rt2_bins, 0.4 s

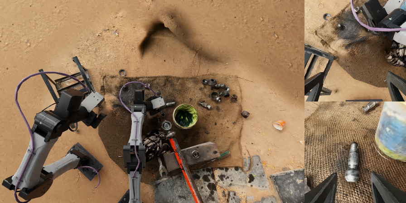R 534 58 58, 68 -46 -57, -57 -82 0, 46. L 271 238 349, 48 -1 -88, -3 -100 0, 90. Camera 301 -58 1100, 20 16 -97, 63 -77 0

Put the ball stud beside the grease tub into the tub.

0 133 126 114 128 128 128 127 128 128 128 128 128 128 0
